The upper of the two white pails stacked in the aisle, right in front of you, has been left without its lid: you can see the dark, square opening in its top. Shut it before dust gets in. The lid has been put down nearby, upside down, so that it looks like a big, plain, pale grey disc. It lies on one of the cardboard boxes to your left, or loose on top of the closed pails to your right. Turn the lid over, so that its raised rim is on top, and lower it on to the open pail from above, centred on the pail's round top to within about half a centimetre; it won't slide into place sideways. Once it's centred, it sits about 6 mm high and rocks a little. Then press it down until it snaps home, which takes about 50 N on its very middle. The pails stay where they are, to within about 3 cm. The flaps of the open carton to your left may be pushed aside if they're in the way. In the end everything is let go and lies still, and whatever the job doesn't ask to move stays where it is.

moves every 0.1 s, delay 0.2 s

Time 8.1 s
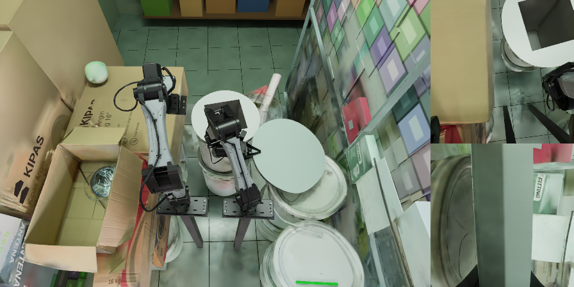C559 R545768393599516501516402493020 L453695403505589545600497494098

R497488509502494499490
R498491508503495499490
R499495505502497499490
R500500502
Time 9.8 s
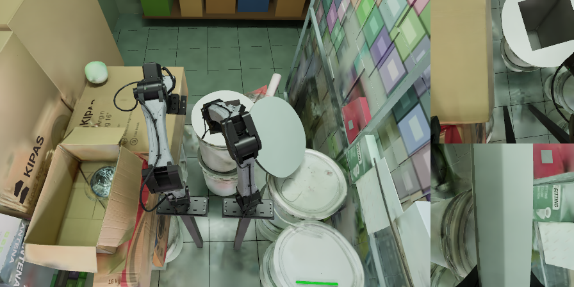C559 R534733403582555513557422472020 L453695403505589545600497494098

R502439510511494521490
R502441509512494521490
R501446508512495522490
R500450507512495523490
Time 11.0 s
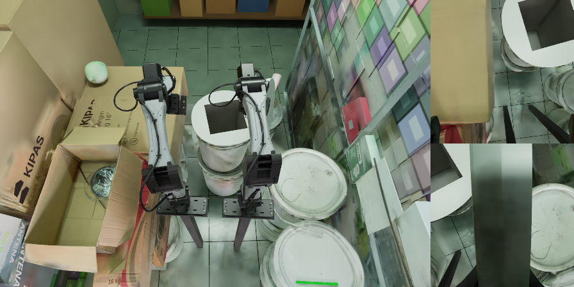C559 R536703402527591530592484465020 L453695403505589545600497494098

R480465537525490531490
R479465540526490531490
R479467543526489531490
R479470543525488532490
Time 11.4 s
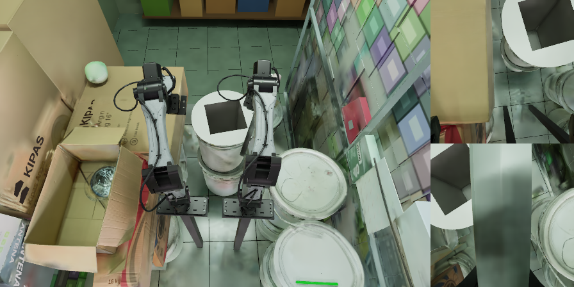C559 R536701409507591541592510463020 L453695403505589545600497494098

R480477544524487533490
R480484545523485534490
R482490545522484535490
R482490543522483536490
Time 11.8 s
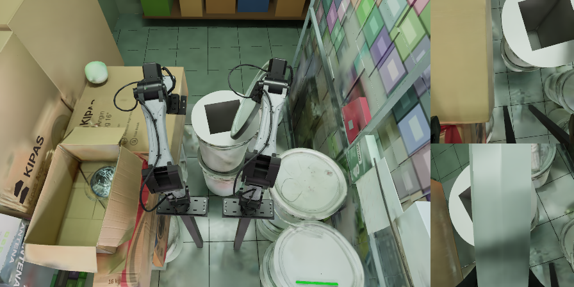C559 R538699419489582557588535467020 L453695403505589545600497494098

R483489540523483536490
R482488538525482537490
R482491534525480537490
R482495529523479538490
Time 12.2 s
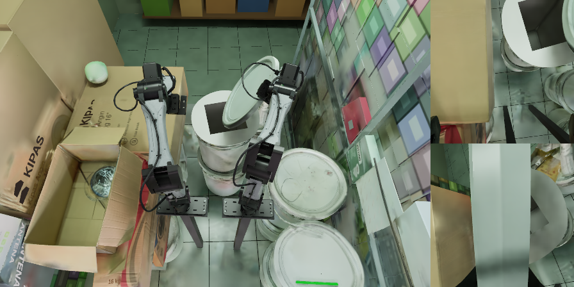C559 R542707431472569566578557473020 L453695403505589545600497494098

R480501521520477537490
R478503515519477536490
R477497508518477533490
R476495503516477531490
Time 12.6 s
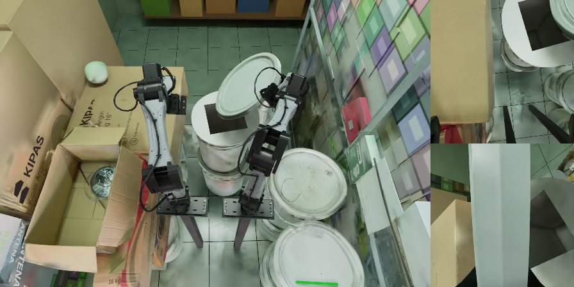C559 R545720440456553572563576483020 L453695403505589545600497494098

R476497499515476529490
R476501497515476528490
R477491494514478524490
R477493490512478523490
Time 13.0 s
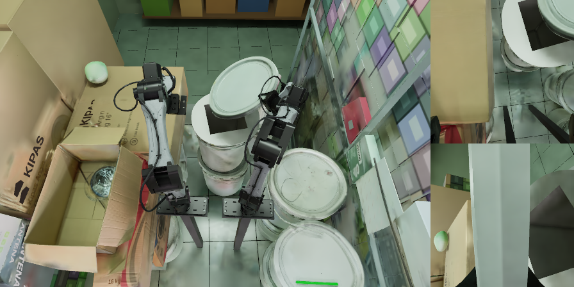C559 R544731444445541573549586489020 L453695403505589545600497494098

R477495489512478522490
R478503489512477522490
R479499486510478520490
R478502484509479520490
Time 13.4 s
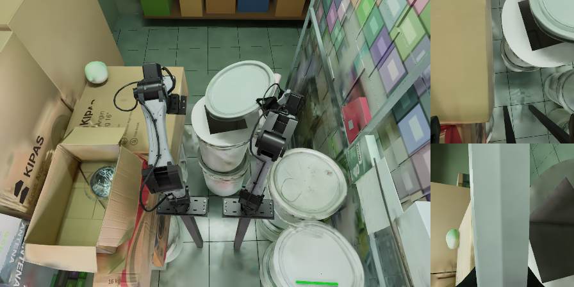C559 R542741445439533572539592491020 L453695403505589545600497494098

R478502484510480519490
R478507483509480519490
R478503481506479518490
R477508479505480517490
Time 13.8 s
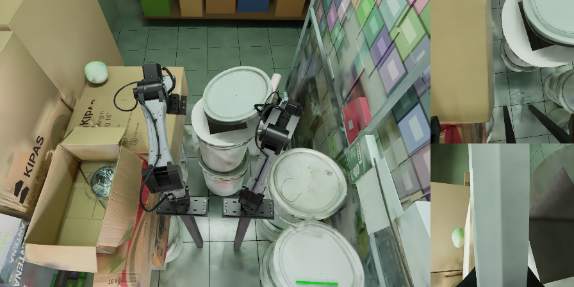C559 R541753444436527572529595489020 L453695403505589545600497494098

R478508480507482515490
R478511480507482515490
R478507480505482514490
R478506480505483513490
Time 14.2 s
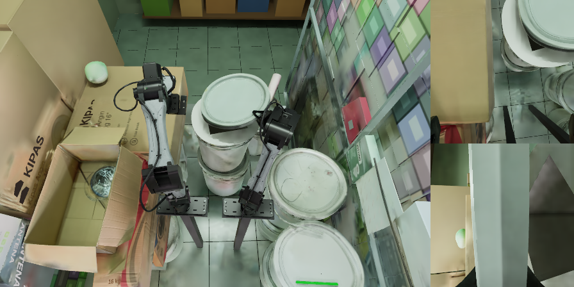C559 R540761443436524573522597487020 L453695403505589545600497494098

R480500481507483511490
R482498483508484510490
R482498482507484509490
R482497483507484508490
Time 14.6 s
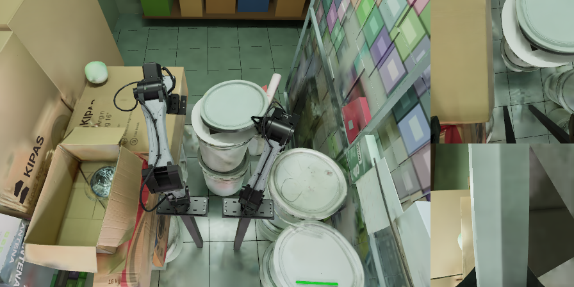C559 R539769441436522573515597483020 L453695403505589545600497494098

R483495484507484507490
R484492485509484506490
R484491486510484505490
R484492486509484505490
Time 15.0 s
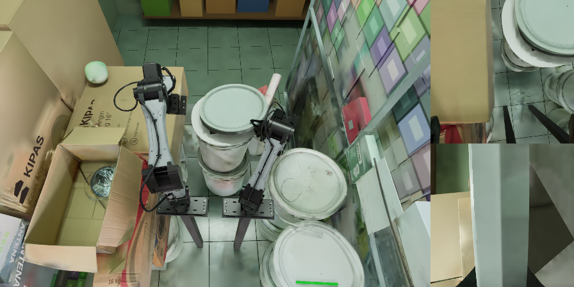C559 R539773440436522574511597480020 L453695403505589545600497494098

R484493485508485505490
R484491486509484505490
R484490486509484504490
R484489487509484504490
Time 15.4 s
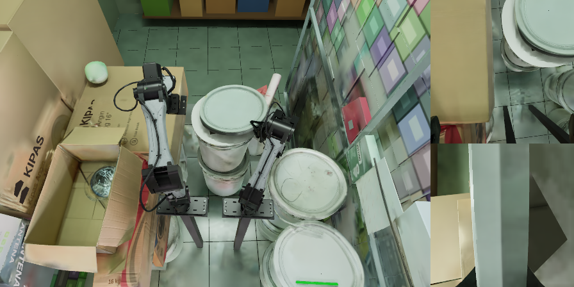C559 R538775440437521574509598480020 L453695403505589545600497494098

R484488487509484504490
R484488487509484504490
R485488487509484503490
R484487487508484503490
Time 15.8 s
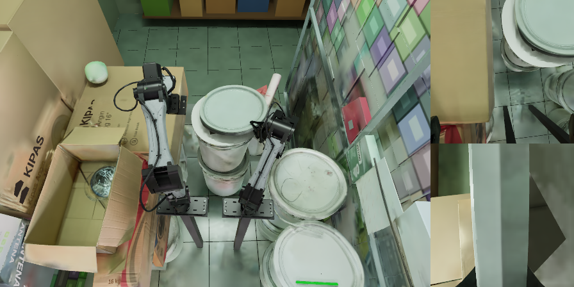C559 R538775440437520575509598481020 L453695403505589545600497494098

R484486488508484503490
R485486488508484503490
R487488489507486503490
R489489491505488503490
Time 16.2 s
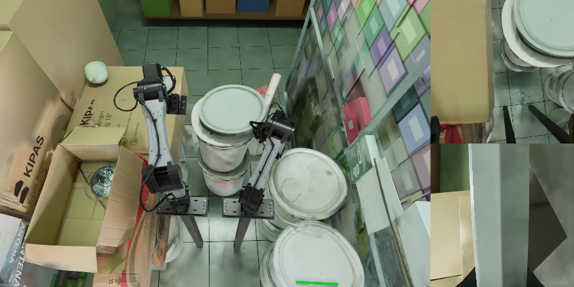C559 R537775439434518573509598484020 L453695403505589545600497494098

R492491493504490503490
R494494494502493502490
R496496495501495502490
R497498496500497501490
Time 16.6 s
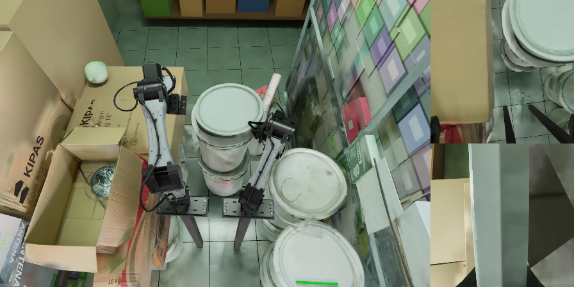C559 R535772437428514568509599489020 L453695403505589545600497494098

R498499498
hold
hold
hold
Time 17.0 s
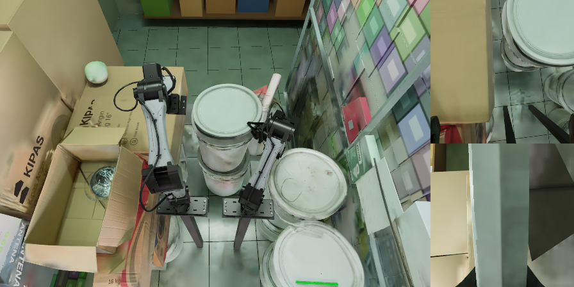C559 R534772436426513566508599489020 L453695403505589545600497494098

R496502503500501500505
R491505505
R492514504
R493526503496501502500
R493530502495501502500
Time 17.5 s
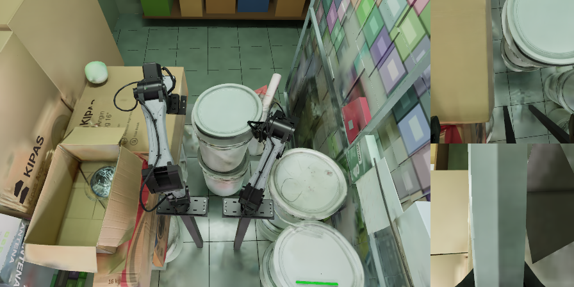C559 R534772437426512566510599493020 L453695403505589545600497494098

R495527502496501502500
R496519502
R496517503
R496518501497502501500
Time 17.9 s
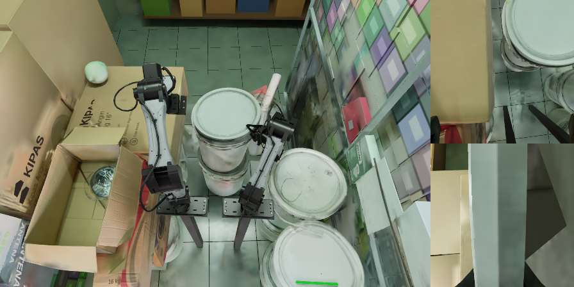C559 R533778437426512566509599492020 L453695403505589545600497494098

R495520501496502501500
R495520500495502501500
R495521500495503501500
R495522499495503501500
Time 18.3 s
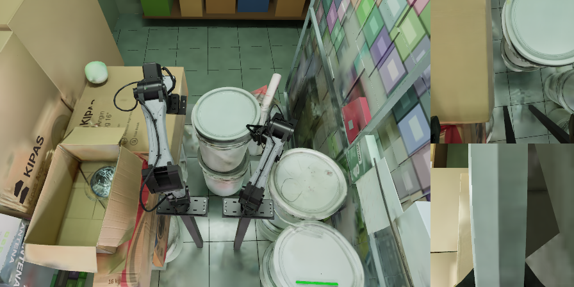C559 R534780438425511565509599494020 L453695403505589545600497494098

R495523499494503501500
R495521499494503502500
R495519499494504501500
R496518499494504501500
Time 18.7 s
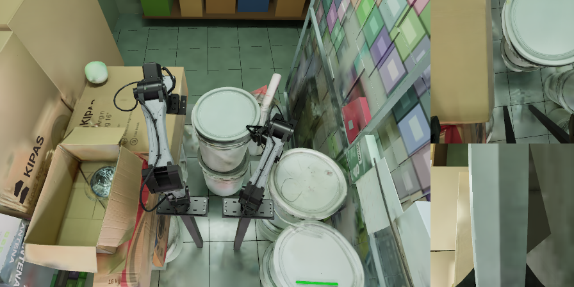C559 R533782438424510565509599495020 L453695403505589545600497494098

R496517499494504501500
R496517499494504501500
R496517499494504501500
R496516500494504501500
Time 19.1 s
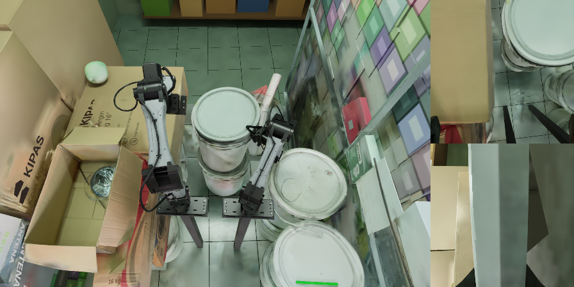C559 R533782437424510564509599495020 L453695403505589545600497494098

R499512501495504501500
R501508502496504500500
R502506501497504500500
R502506501497503500500
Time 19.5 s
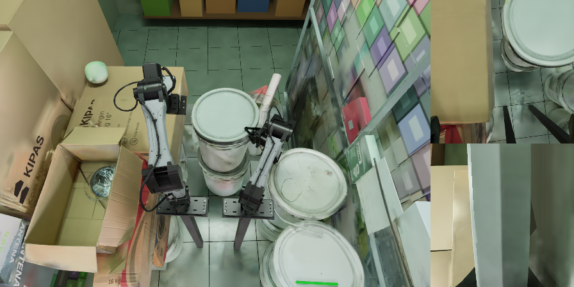C559 R532784437424511564508599493020 L453695403505589545600497494098

R502505501497503500500
R502505501498503500500
R502504500498503500500
R502504500498503500500
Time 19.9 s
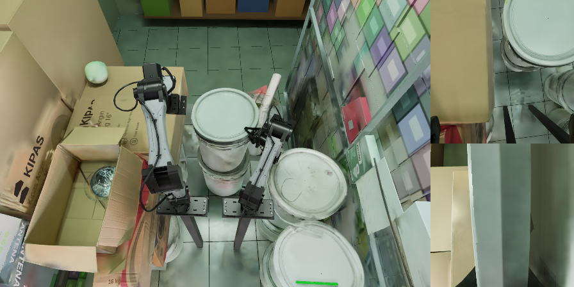C559 R531785437424511564508599492020 L453695403505589545600497494098

R502503500498503500500
R502503500498502500500
R503502500
R503502500
R502502500
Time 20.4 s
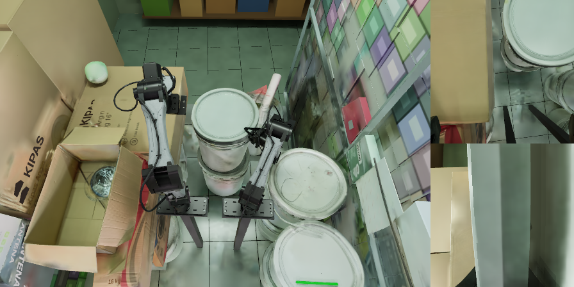C559 R531785437425512565508599492020 L453695403505589545600497494098

R502501501
R502501501
R502499501499502500514 L503508506498499499493
R502498500499502500509 L506515512495498499493
R507500495496502498506 L510526520492497498484
R511503490493502495500 L511535525489495498487
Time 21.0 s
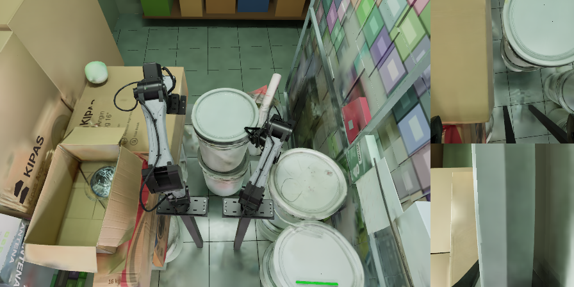C559 R532784437425512565509599492029 L454695404506589545600496493092

R512501487495501493500 L509533522490494498494
R518500482498503491500 L510533521490493498488
R522499478498503490500 L511533522491492499488
R520497481498503490500 L510531520491493499494
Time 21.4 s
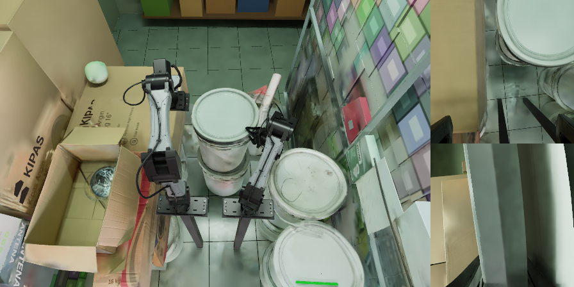C559 R534786435429524566512597479028 L458705412507593536600494497073

R519494484498504487500 L510534520491492499487
R519493485497505485500 L511534521491491499487
R520493488497506486500 L511531519492492499494
R517481494498505486500 L511532520492492500487
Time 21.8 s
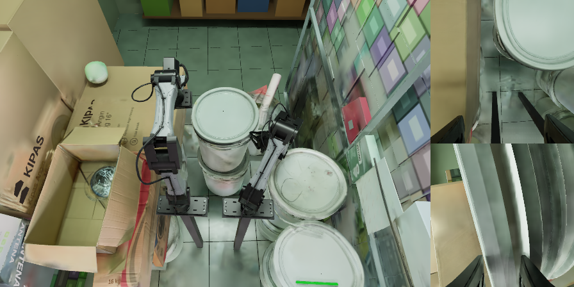C559 R539788428436539566518592464029 L461714418506596528600492503055

R514458503501502487500 L511531523494491500487
R513448510505500488500 L511526522495492500494
R508444516506499488500 L511526524496491500487
R500445514502498490500 L512525527497490500487
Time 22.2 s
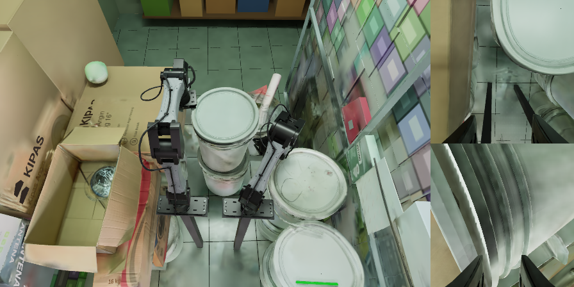C559 R544787422449558563526580446029 L465727424506598517599493511043

R496448514502498492500 L512522525498490500494
R496445529505495490484 L512525524497490500488
R496445541505494489484 L512526526498489500488
R496445547507493489492 L511524526499490500494
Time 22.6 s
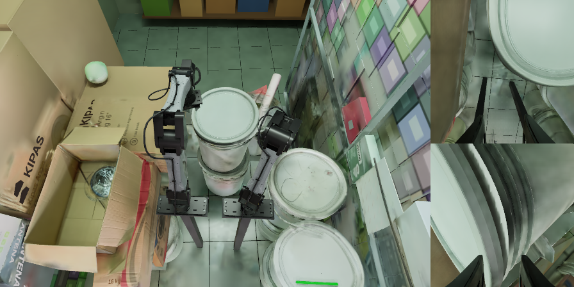C559 R545780421457571555533569436021 L469735430505599512598493519024

R496447553507493489494 L512528525498490500489
R494454553504493490494 L513529526498489500489
R493459550505493491500 L513526524499490500500
R491469550503493492494 L513528524499489500494
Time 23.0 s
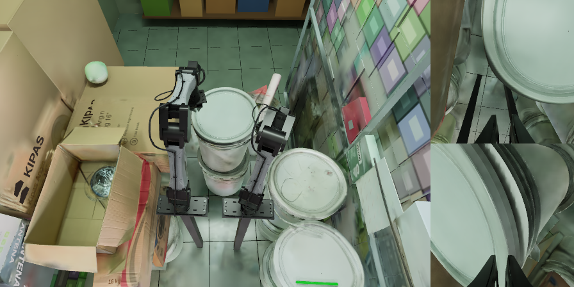C559 R544771432466583545547556432006 L473746438504600509595493529006

R488482546499493493494 L513529526500488500494
R487487543499493495500 L512526524501489500500
R485487543500493495500 L513530522500489500500
R484488543499494494500 L514531524500489500500
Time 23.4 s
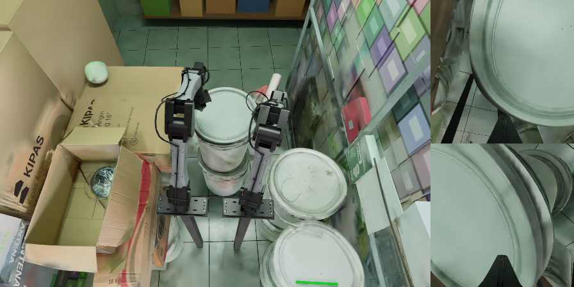C559 R542770440474590535555544429000 L477755444504600508592493538000

R483488541500494495500 L512528524501490500500
R479492539499494495500 L512531522501489500500
R478496537498495495500 L513532524501488500500
R479496536499496496500 L512529522501489500500
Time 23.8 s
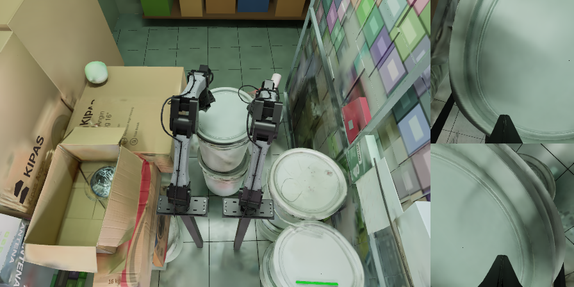C559 R539772447483596523563529428000 L481764450504600507588493546000

R476501533499495496500 L513533522502489500500
R475504531498495496500 L513533522502489500500
R476505529499496497500 L512530521503490500500
R476509525500496499500 L509526515502492500500
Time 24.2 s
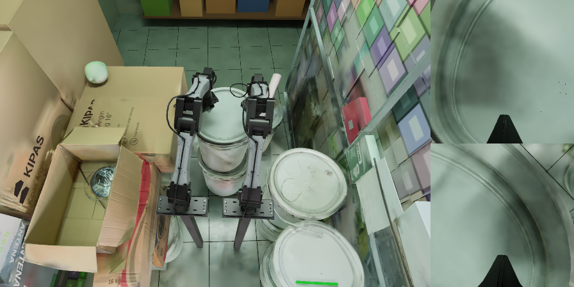C559 R535776453494599511569512429000 L484774456504599509583491555000

R479509522501497500500 L505521510501494501500
R481507520502498501500 L504516509501496501500
R481505519503498503500 L503514508502497501500
R481502518503498504500 L503513506502498501500
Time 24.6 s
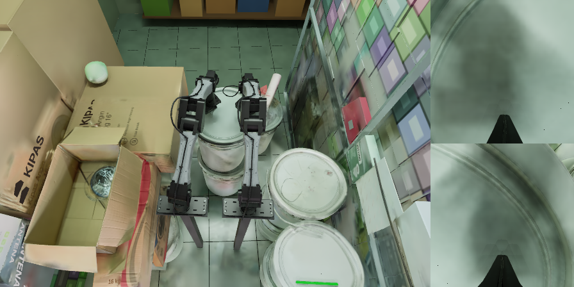C559 R532783455504600503572500431000 L486781459504599510580491560000

R483500517505499506500 L502513504
R484499517506499507500 L501516500
R484500516506499508500 L501519499
R483500514505499509500 L501518497
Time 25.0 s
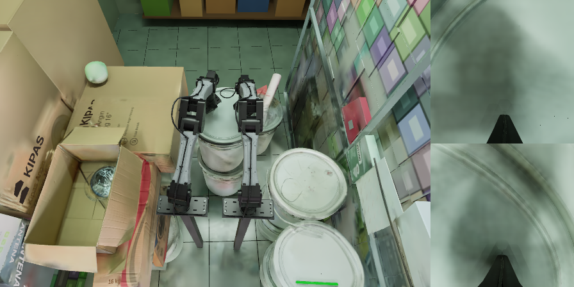C559 R532786456507600502573496431000 L487782462505599513579488561000

R483502514505499509500 L500520496498499502500
R483502515506499509500 L500521495498499502500
R483501515506499509500 L500521494497499502500
R483499513505499509500 L500521492496500502500
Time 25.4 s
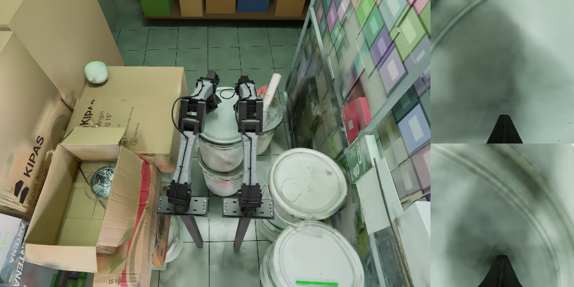C559 R532788456508600502572495431000 L487783463505599515578487561000

R483499511504499509500 L500518493496500502500
R483499511504499510500 L500515493497500502500
R483499511504499509500 L500513494497500502500
R482499511504499509500 L500512494
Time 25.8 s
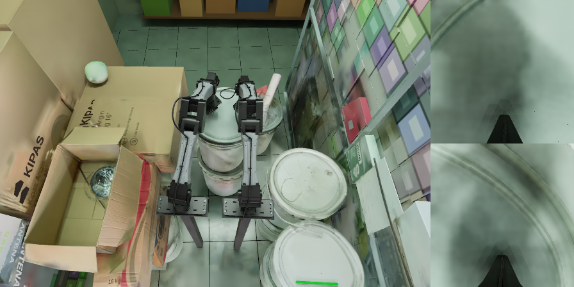C559 R532788457508600503572496431000 L487785462505599513578488561000

R483499511504499509500 L500512495
R484499508503499509500 L500508496
R485499505502499508500 L500503498
R486500503501499508500 L499503499
